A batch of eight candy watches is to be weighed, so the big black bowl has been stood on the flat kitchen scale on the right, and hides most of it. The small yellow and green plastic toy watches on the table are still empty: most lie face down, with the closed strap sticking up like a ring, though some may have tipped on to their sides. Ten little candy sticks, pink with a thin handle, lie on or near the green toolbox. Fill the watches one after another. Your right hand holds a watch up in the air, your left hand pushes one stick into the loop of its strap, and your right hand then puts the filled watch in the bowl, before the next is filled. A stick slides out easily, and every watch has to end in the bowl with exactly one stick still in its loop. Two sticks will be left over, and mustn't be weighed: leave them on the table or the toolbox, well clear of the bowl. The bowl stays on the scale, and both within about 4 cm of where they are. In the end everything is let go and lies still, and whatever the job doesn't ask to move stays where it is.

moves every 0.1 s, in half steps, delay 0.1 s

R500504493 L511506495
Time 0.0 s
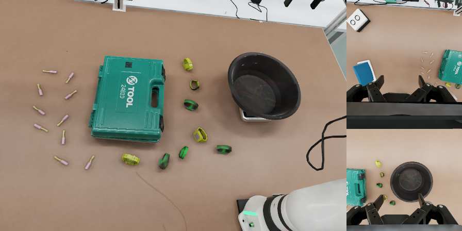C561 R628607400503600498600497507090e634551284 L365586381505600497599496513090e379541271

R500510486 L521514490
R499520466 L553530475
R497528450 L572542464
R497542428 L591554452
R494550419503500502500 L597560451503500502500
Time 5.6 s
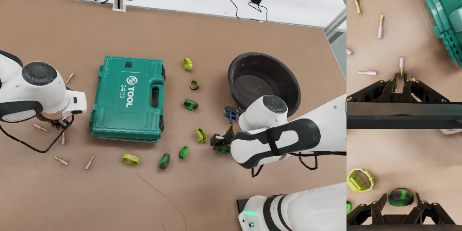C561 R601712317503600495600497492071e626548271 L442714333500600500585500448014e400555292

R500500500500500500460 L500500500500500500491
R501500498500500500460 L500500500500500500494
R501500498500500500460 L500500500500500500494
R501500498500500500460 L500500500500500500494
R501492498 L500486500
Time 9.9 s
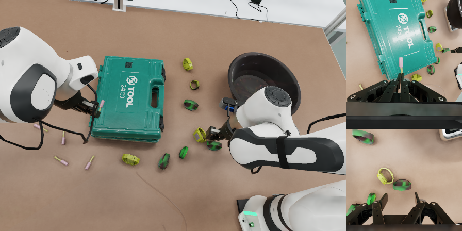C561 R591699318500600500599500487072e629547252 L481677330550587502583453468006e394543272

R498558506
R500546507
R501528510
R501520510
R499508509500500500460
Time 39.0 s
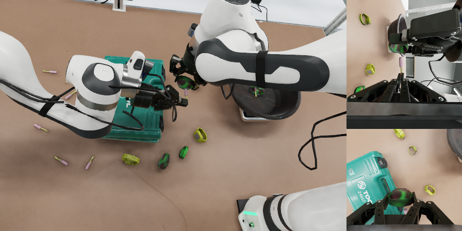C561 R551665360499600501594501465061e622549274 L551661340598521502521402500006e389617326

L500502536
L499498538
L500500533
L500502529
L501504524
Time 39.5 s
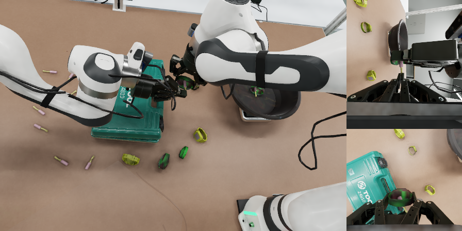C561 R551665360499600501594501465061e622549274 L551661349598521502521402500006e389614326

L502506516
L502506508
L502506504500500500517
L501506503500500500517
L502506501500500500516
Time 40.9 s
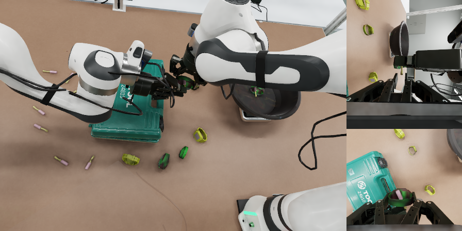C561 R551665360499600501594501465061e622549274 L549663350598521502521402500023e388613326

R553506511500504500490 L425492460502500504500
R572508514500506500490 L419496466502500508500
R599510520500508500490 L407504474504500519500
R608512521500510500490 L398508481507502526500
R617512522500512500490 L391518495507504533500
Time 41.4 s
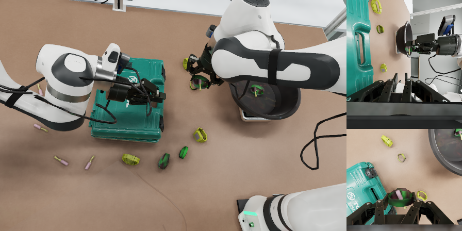C561 R569667364501600500591500459061e625549271 L530663343595530503530405498023e374605325

R614512523499512502490 L392524503506504535500
R613512522501514503490 L397532518505504539500
R614514523501514503490 L402534522507506540500
R614514523500514500490 L405538531507508543500
R612512523500514500490 L410542534506508545500
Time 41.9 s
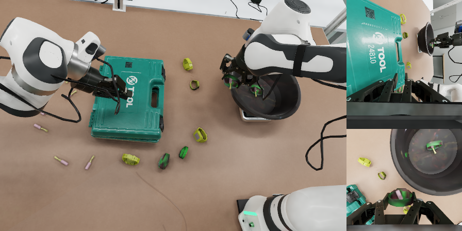C561 R600671371500600500585500447061e630548269 L502670347580560502560420489023e374567308

R612518526500514500490 L415546538506508545500
R613526524500514500490 L422542542505508544500e569466450
R606542524500512500490 L417548546505508544500
R597552523500510500490 L414548551505508544500
R567570518500506500490 L415546549503508543500
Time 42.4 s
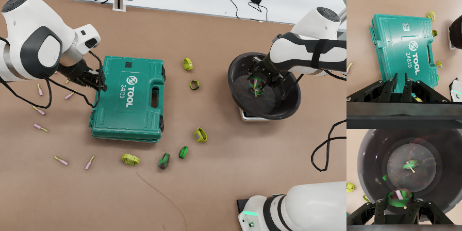C561 R630679377500600500577500436061e634549276 L480681358551586501584450480023e391553293

R543582514502504501490 L413544548502510544500
R513586506 L411546551503510543500
R503582502 L415546552502508540500
R499558502 L419546550500508533500
R499538502 L419542550500508529500
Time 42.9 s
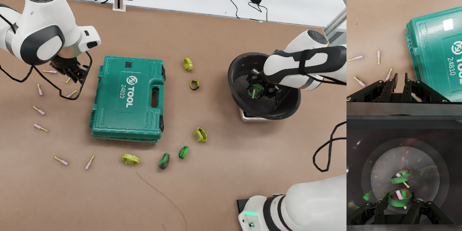C561 R638700379500600500575500434061e638554291 L457693370517599500594484471023e398557296

R499516502 L432534541500506522500
R500510500 L446530531501504517500
R500506500 L468518520501502510500
R500506500 L477514513501500506500
R499504502500500500514 L491506503
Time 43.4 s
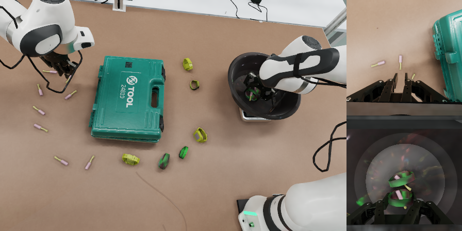C561 R637704379500600501575500434061e638557295 L443700379501600499594499467023e399562301

R499500502500500500509 L497504501
R501498503500500500509
R502498501
L497504501
L497504501
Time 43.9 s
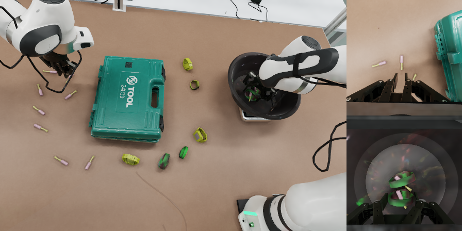C561 R638704379500600501575500434070e638557295 L442700379501600500594499467023e399563301

hold
hold
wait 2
R500486500
R500472500
R498436499
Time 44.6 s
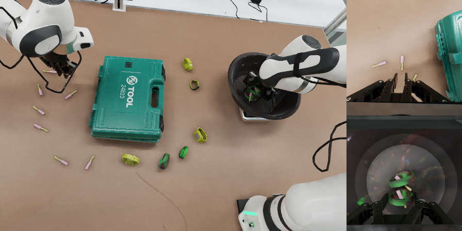C561 R638703379500600501575500434070e638556294 L442700379501600500594499467023e399563302

R496410499
R472398510500504500508
R450406522499506502508
R416438543497510501507
R404456554497514501500
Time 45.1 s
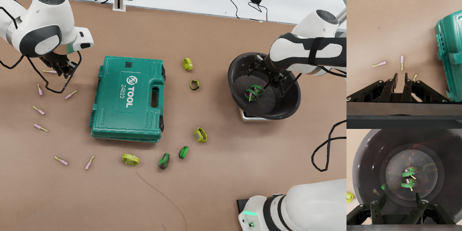C561 R630680383500600501573501432078e635551282 L442700379501600500594499467023e399563302

R392480563498516499500
R392494563500516500500
R393506564500516500500
R390510564500518500500
R390514564499518497500
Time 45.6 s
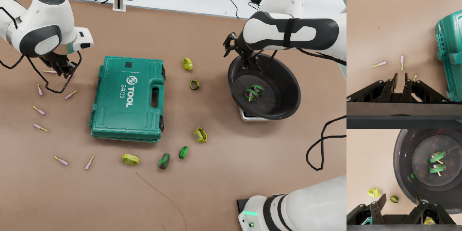C561 R601676398499600501562501422078e629556293 L442700379501600500594499467023e399563302

R390516564499518497500
R394530562498516499500
R399542563500514500500
R422562549500512500500
R442572536501510498500
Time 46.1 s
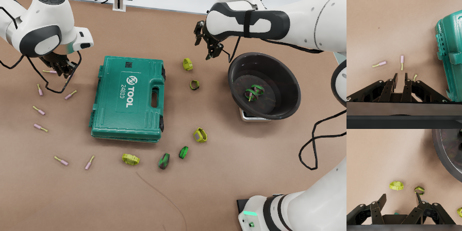C561 R573684413500600500550500414078e620568310 L442700379501600500594499467023e399563302

R475558520
R492538512
R502512504
R501504503
R497504501
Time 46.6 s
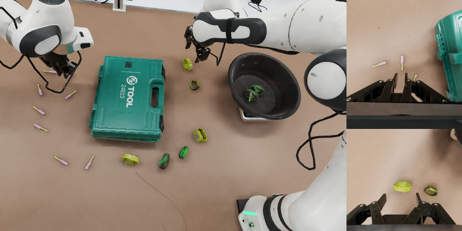C561 R568694416501600500547500412078e616576317 L442700379501600500594499467023e399563302

hold
hold
hold
hold
R501518503 L500518500
R501536503 L498536499
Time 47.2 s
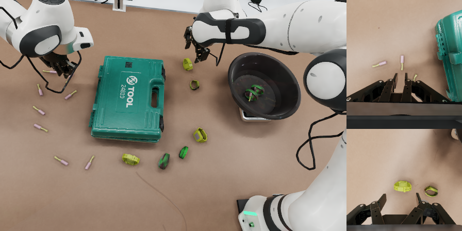C561 R568695416501600501547500412078e615577317 L442701379501600500594499467023e400563302

R501560503 L498550499
R499566502 L499548502
R499556502 L502532504
R499542502 L502524504
R501526503 L499514504
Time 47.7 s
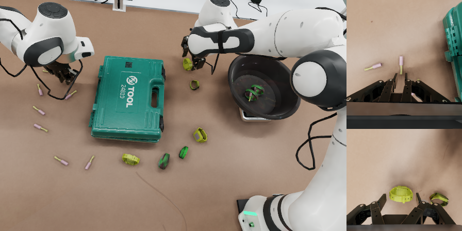C561 R568709417501600501547500412078e614583321 L442711379501600500594499467023e401568306

R499518502 L498510503
R499508502500500500460 L501504503499500502477
R500502500500500500460 L502502501499500502477
R500498500500500500460 L501500503500500500480
R500500500500500500460 L499500502502500501491
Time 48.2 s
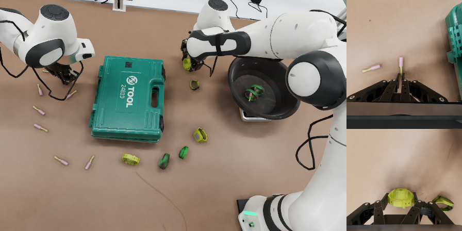C561 R568712417501600501547500412064e613585323 L442713379501600499594499467007e401570307

R501500498500500500460
R501500498500500500460
R501490498500500500460 L500486500
R501482498 L500470500
R499458497 L512440493499500497496
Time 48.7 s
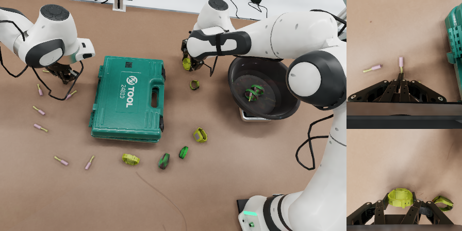C561 R568711417501600501547501412061e613584322 L441711380500600500594500467004e401568306

R499442494 L523422487498498492496
R490430475497492501490 L552416472498496482496
R486430455497486501490 L573420462499494473496
R480434432499480502490 L597436451499492466496
R480438422499474502490 L602446450499490461496
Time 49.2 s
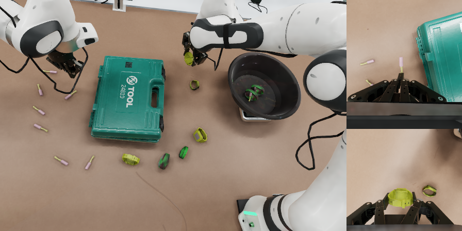C561 R566696411501600500554500416061e615575315 L455692374515599500595485471004e397558298

R476444412499470502490 L608456449497490457496
R476450412499468502490 L611460448496490455496
R477452411500466500490 L611460448494490451496
R477452411500464500490 L612460450495490449496
R477450411499466502490 L611460451494490448496
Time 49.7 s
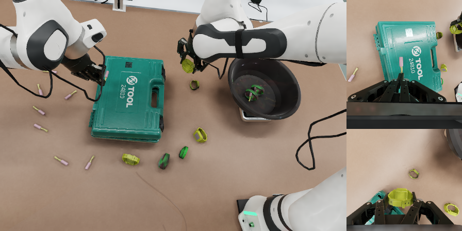C561 R559682389501600501576500436061e618560298 L485679361553585501584448481002e392555295

R477450411499468502490 L614460451494490448500
R476452412499470502490 L613460452494492448500
R475454414499472502490 L612460454493492450500
R500500500500500500490 L500500500500500500500
R500500500500500500490 L500500500500500500500
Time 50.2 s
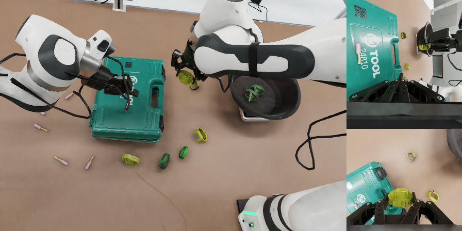C561 R553670368500600501590500457061e621552282 L511671349582557501556418491000e379569311

R499508504500492500490 L501478498
R485486476 L527484489499498490500
R500488493 L493520503
R505506503 L499496502
R499504502 L503494499
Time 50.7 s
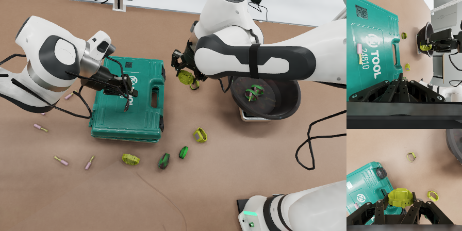C561 R554670369500600501591500458061e621552282 L511670349582557501556418491000e379569311

R496496499 L500500500
R499496497
hold
hold
hold
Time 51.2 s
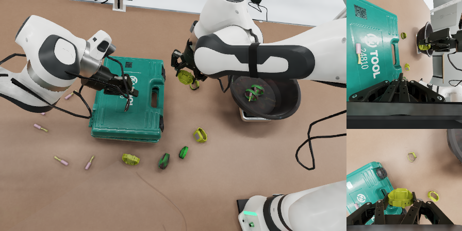C561 R553670369500600501591500458061e621552282 L511670349582557501556418491000e380568310

L495502504500500507523
L489504505500500514523
L480508513499500531520
L473514518500502543510
L466518526499502552500
